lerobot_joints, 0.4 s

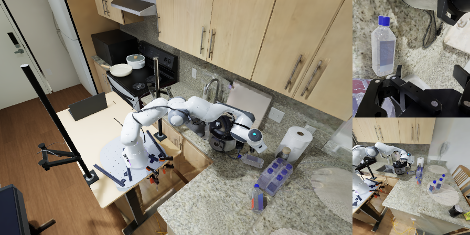R joints 50 49 -9 -72 54 128 -16, 641 -524 373, 58 15 -80, 68 46 58, 88. Camera -324 -783 1353, 50 56 -66, 74 -67 0
{"j1.pos": 49.8, "j2.pos": 48.8, "j3.pos": -9.4, "j4.pos": -71.7, "j5.pos": 54.1, "j6.pos": 128.3, "j7.pos": -16.2, "grip.pos": 100}

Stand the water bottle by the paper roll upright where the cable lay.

{"j1.pos": 54.0, "j2.pos": 59.7, "j3.pos": -15.1, "j4.pos": -65.8, "j5.pos": 52.4, "j6.pos": 135.1, "j7.pos": -9.5, "grip.pos": 100}
